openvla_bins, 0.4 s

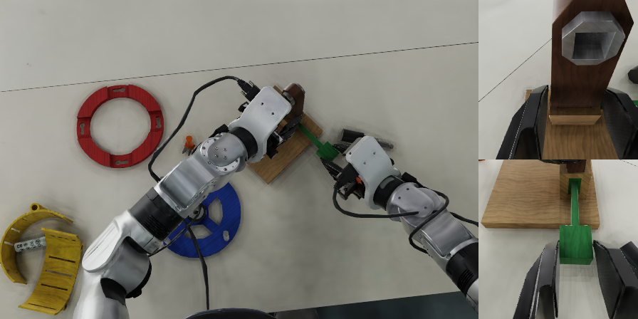R 144 -5 915, -60 -47 65, 71 -68 16, 24. L 75 -78 902, 62 -48 62, 70 70 -16, 39. Camera 919, 0 -26 -97

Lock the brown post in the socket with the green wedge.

124 124 129 128 128 127 0 128 128 128 128 128 128 0
